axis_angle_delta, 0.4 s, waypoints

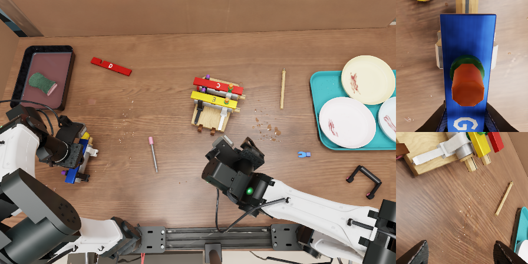R 254 -80 104, 79 -18 -59, 39 -59 71, 52. L 227 422 80, -3 -1 -100, -18 -98 2, 26. Camera 63 38 795, 33 2 -95, -2 -100 -3

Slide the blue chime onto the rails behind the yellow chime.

right position: 2.3 -9.1 2.9; rotation: 0.72 0.38 -0.58 31.7; gripper: 5.2
left position: 2.6 -12.0 1.7; rotation: 0.01 -0.08 -1.00 31.1; gripper: 0.0
